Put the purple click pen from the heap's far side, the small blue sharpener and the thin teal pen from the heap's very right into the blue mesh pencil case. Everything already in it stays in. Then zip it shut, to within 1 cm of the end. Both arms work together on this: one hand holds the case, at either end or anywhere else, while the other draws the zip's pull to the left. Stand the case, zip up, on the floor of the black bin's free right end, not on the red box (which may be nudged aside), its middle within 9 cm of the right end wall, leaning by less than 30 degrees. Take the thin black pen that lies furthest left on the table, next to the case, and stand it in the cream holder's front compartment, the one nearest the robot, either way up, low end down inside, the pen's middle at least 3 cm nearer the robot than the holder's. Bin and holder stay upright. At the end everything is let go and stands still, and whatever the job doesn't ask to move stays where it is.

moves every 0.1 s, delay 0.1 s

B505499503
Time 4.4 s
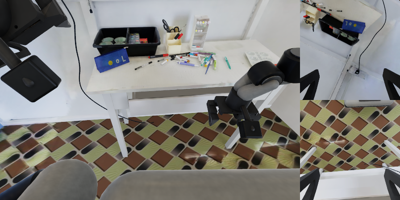C546 R562605322499600498400499502090e623540265 L454529318501561580414542470089e414561231

R499502499 B510497504
R499502499 B514496505
B517495505
B518495505
B518494505
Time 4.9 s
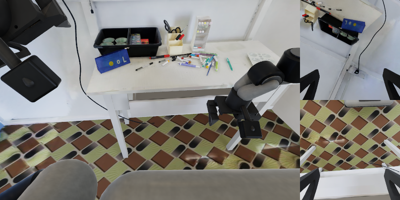C546 R561604319499600498400499505090e620540260 L453529318503561579414542472089e411561231

B518494505
B518494506
B518494505
B518495505
B518495505
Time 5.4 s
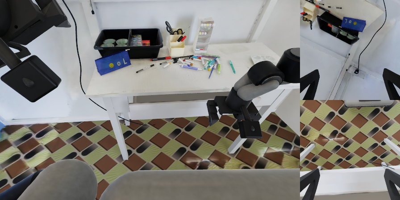C546 R561604322499600498400499502090e622540265 L454529319501561580414542470089e414560231

B518495506
B518494506
B518494505
B518494505
B518494505
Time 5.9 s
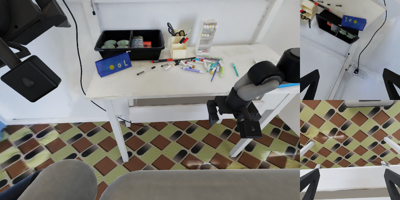C546 R562604322499600498400499503090e622539264 L454528320502561579414542471089e413560233

B518494505
B518494506
B518494505
B518494505
B518494505
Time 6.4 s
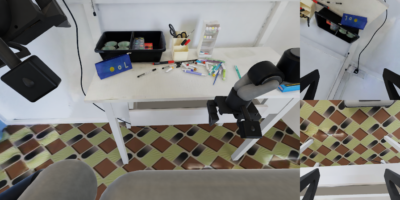C545 R562606322499600498400499502090e623541265 L454530318501561580415542469089e415562230

B518494506
B518495506
B518495505
B518495505
B518494505
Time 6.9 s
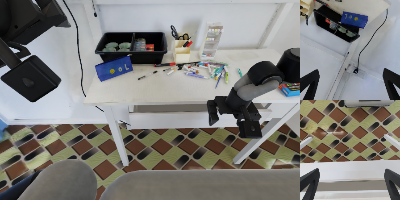C545 R563605319499600498400499501090e625540263 L455529314500561580415542468089e417561226

B518494505
B518494505
B518494506
B518494506
B518494506
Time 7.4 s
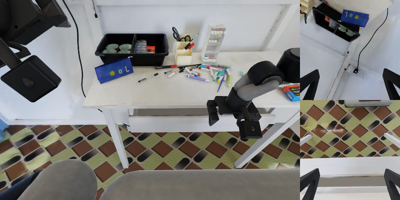C546 R561604321499600498400499502090e622540264 L454529318501561580414542469089e414561230

B518494505
B518494505
B518494505
B518494505
B518495505
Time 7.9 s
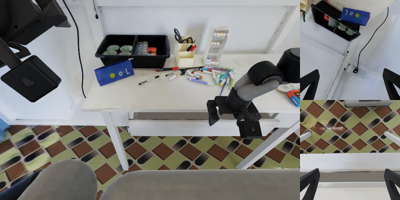C546 R561606325499600498400499501090e622541268 L453530320500561580415542469089e414562232

B518495505
B518495505
B518494506
B518494506
B518494505
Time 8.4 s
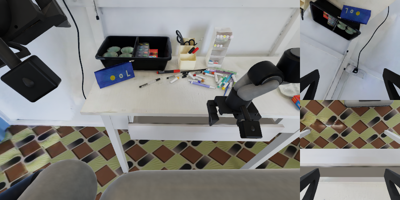C546 R560603322499600498400499503090e620538264 L452527319502561580414542470089e412559232

B518494505
B518494505
B518494505
B518494506
B518494505
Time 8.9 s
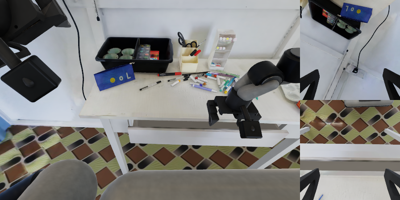C546 R562605322499600498400499503090e622540264 L454529318501561580414542470089e414561231

B518494505
B518494505
B518494505
B518494506
B518495506
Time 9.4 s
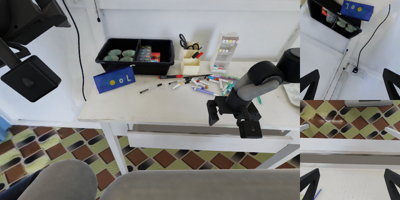C546 R562605322499600498400499502090e623540265 L454529318501561580414542469089e415561231

B518495505
B518495505
B518494505
B518494505
B518494506
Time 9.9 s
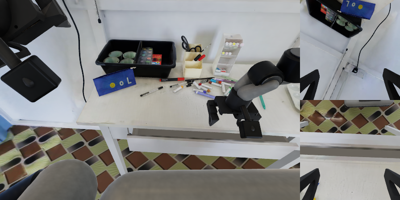C544 R559604325499600498400499502090e620539268 L452528322501561580414542470089e412560235

B518494506
B518494505
B518494505
B518494505
B518494505
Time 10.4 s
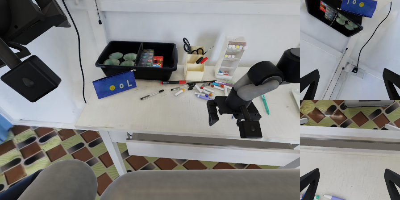C546 R562603322499600498400499501090e623539266 L454528318500561580415542469089e415560230

B518494506
B518494506
B518494505
B518494505
B518494505
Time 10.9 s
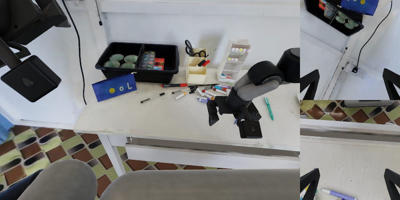C546 R560604321499600498400499502090e621540264 L453529318501561580414542469089e413561230

B517495505
B517495506
B517495506
B518494505
B518494505
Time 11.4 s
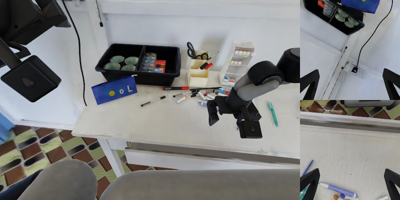C546 R563604322499600498400499502090e624540265 L455529318501561580414542469089e416561230

B518494505
B518494505
B518494505
B518494505
B518494506
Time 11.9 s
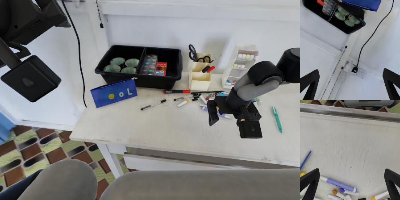C546 R558603319499600498400499502090e618539262 L450527316501561580414542470089e410559228

B518494506
B518494505
B518494505
B518494505
B518494505
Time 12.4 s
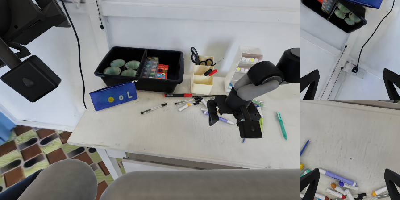C545 R562605324499600498400499503090e622540266 L454529321502561580414542470089e413561234

B517494506
B517494506
B517495505
B518495505
B518495505
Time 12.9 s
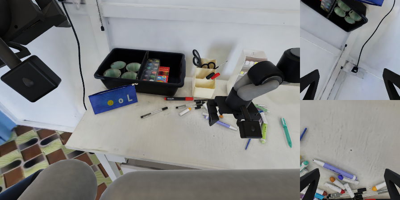C545 R558603323499600498400499502090e619538265 L450527319501561580414542470089e410559232

B518494505
B518494506
B518494506
B518494505
B518494505
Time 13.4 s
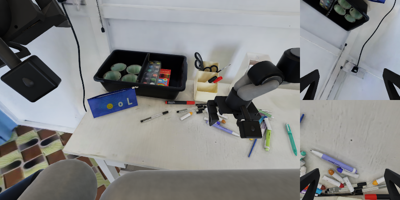C546 R563606322499600498400499502090e624541265 L456530319501561580414542469089e416562231

B518494505
B518494505
B518495506
B518495506
B518495505
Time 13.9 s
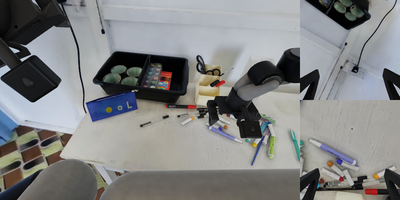C546 R560601322499600498400499502090e621537264 L453526318501561580414542470089e413558231

B518495505
B518495505
B518495505
B518495505
B518495506
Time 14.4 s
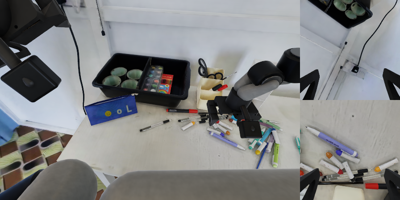C546 R556607321499600498400499503090e617542263 L449531318501561580414542470089e409563230

B518495506
B518495505
B518495505
B518495505
B518496505
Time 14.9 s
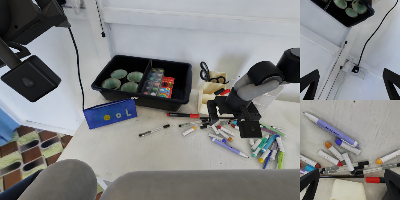C545 R561603325499600498400499502090e622539268 L453528321501561580414542469089e414560234

B518496505
B518496506
B518496506
B513497504
B508499502
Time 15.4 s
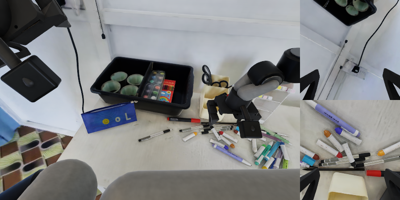C546 R560606317499600498400499502090e622541260 L453530313501561580415542469089e413562225

hold
hold
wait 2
R518500492499503500494 L501513504494493495494
R536500485498506500494 L502527508489487491494
R560500477497510498487 L505544512482481488487
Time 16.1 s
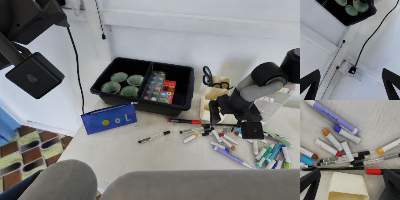C546 R561606319496600497400496503087e622539261 L452531316500562579417544465087e413562228

R570500472497511498490 L507551515479478485490
R577499468496512497485 L507555516477477485485
R577496472497512497490 L507554515477476485490
R573496475498512498485e487477482 L508554514478477485485
R571497474497512499490e492488486 L508554514478477485490
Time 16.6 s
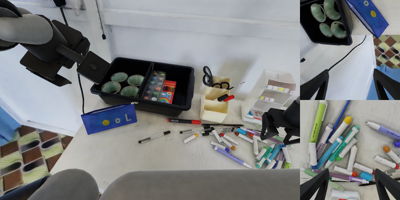C546 R594607305496600492403498523063e613502250 L454555324496586551455544422063e410556233

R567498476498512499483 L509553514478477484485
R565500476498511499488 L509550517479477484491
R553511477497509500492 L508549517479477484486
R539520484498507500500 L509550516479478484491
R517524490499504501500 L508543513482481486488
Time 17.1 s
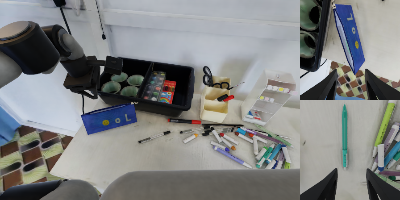C546 R630608293496599489410501543039e611501248 L458584333513598512509511401036e409546251

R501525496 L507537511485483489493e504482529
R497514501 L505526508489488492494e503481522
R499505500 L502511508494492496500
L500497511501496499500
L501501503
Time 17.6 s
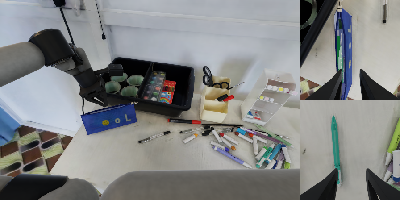C546 R632616291494599488410500545039e614505250 L460598337529596497532487406024e410540262

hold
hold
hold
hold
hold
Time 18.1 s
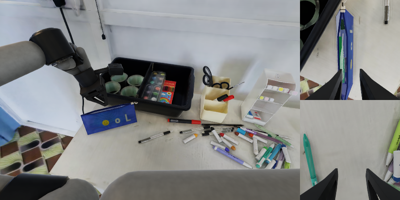C546 R632616291494599488411500545039e614505250 L460598338529596497532487406024e411540262

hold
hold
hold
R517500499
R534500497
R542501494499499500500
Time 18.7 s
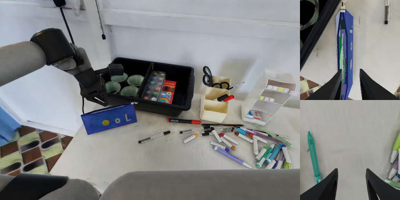C546 R637616290494599489411500545039e614506250 L460599338529596497532487406024e411540263

R539502496
R529503496
R519503497
R507502499
hold
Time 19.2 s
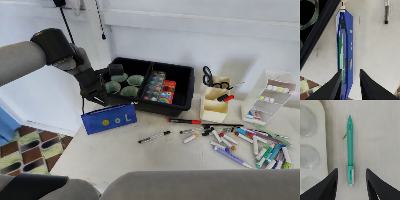C546 R654616288495599488410500544039e617513253 L460599338529596497532487406024e411540263

R498500501
hold
hold
hold
hold
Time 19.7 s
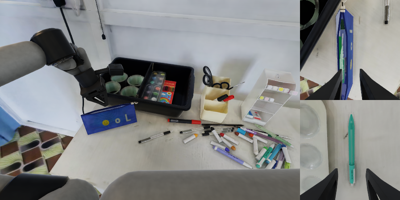C546 R654616289494599488410500544039e618514254 L460599338529596497532487406024e411540263

hold
R500513500500499500488 L499509500500501500494
R500526500500499500488 L498517500500502500494
R500529499500500500494 L499521499
R501524499 L498521500e499496503
R503515501 L499519500e499492504
R504511501 L503513499
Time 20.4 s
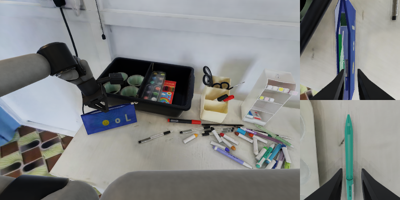C546 R653626289493599488410499544026e620520255 L459609337529596495533485407018e410541263

R503509500 L504508502502503500500
R503507500 L502512500
R503503500 L501509499e500494504
R503501501 L500504499e500492503
R503500500500500499474 L503496499501501500482
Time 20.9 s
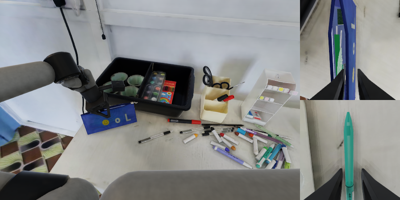C546 R653629289493599488410499544026e620523255 L459615336528596495532485406018e410540264

R503500500500500499474 L505495498502501499482
R503500500500500499489 L503498496501501499495
R502499500500500499491 L501498499e499492500
R502500500500500499491 Le500491502
R502500500500500499491 L501497501
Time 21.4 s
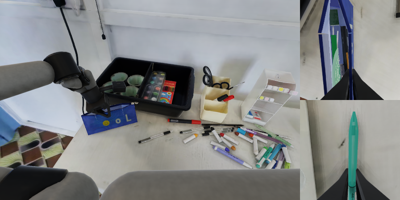C546 R654629289493599488410499544010e620523255 L460614335528596495531486406004e410538264

R501499500 L502498500
L503498500
L502498500
hold
hold
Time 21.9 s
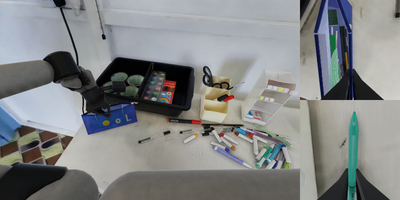C546 R654629289494599488410500544010e620523255 L460614335528596495531486406004e410537265

hold
hold
hold
hold
hold
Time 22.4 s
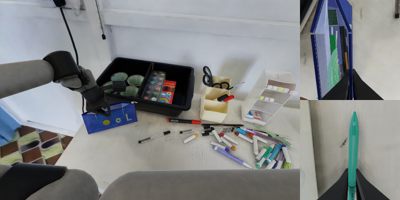C546 R654629289494599488410500544010e620523255 L460613335528596496530487406004e410537264

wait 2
R499484500 L501498497500503500497
R499467499 L501496493500507500497
R492447495 L501497488499511500497
R486434492 L501499486499512500497
R463446499500505501491 L502500485500513500497
R447460509499509502491 L502500486500513500497
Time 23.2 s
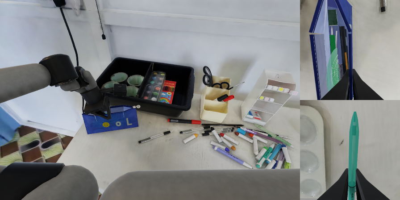C546 R648610286494599487410500545010e615508251 L461612330527596491514487402004e409539261

R435477515498510503491e487477485 L501502490499508500497
R434487516498510503491e489482490 L500505495499504500497
R432489519499510503491 L499504497
R435488519499511502491 L499503497
R436489517498511502491 L499502498499500500537
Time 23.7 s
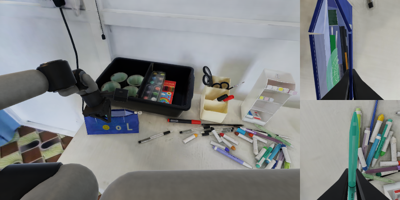C546 R614601295487598488421497561010e608495246 L462613328526596489503488401004e408541258

R434490516498510503491 L499502498499500500537
R434490517498510503491 L499502498499500500527
R434491518498510502491e507506495 L499502498499500500507
R432492518498510503491e514515497 L500501498
R426491520500510505491
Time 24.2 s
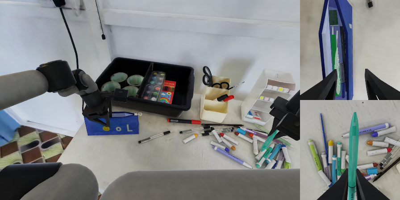C546 R582596304482598487436498577010e606494246 L462613328526596489503487401039e408542257

R427493519500510504491 L498484499500500499500
R420490524501509504491e525559524 L497468500500500498500
R417486529503507504491 L477470506505497485508
R421490523502507504491 L457481509508494473508
R422496517500508505491 L446496507506491465511
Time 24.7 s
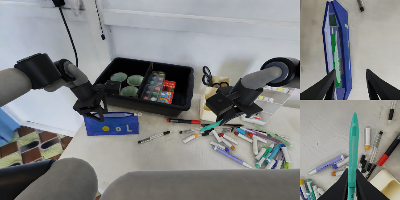C546 R547595314475596490456498590010e616517255 L457603327538592490499490401044e407549250

R421498515499509505491 L446503504506492465508
R422499515500509505491e465533570 L449505504506493467512
R423500516500510505491e453528567 L449506505506493469509e500505502
R424498517501510504491 L456512504505495476511e495491514
R422498517501510504491 L463517504504497483507
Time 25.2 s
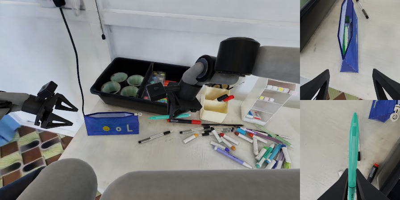C546 R515596320469595492474500597010e605535285 L433606328582557505507497400060e410568237

R421499514499510505491 L477512504503499490506
R422501512498510505491 L480502508504498495500
R430502510499508504491 L490490511506499498500e497485516
R438502509500506504491 L495491508503498499500e496483511
R447504510501503503491 L496496504
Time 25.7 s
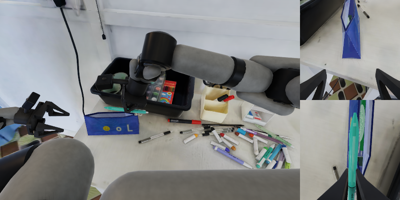C546 R476598328463593497494501600010e570553306 L422614328591540508509500400069e408563247

R453507510e457500506 L497495505
R464506508e468495504 L497497504
R474504503 L497497504e498490506
R486499503 L498498503e498490506
R495500502 L497497503
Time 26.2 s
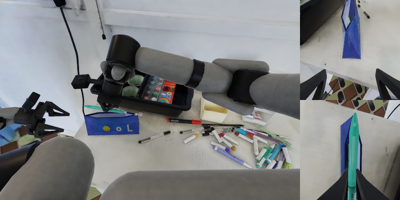C546 R459601332461592498497501600010e553555308 L422614328591540509510499400069e407560248

R498500502 L498497503
R498500502
R499500502
R499500503
hold
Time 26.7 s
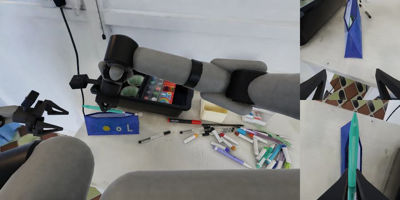C546 R458601332461592498497501600010e552555308 L421613329591541510510500401069e407559249

hold
hold
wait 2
R503511500500501500491
R506521500
R508525499
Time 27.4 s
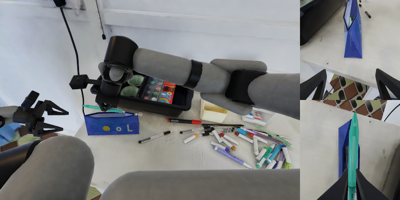C546 R458602332460592500496499600010e553556307 L421613329591540510510500401069e407558249

R510524500
R512520501500501499491
R513518500
R511515499499501496491
R508514499499501493491e494490503
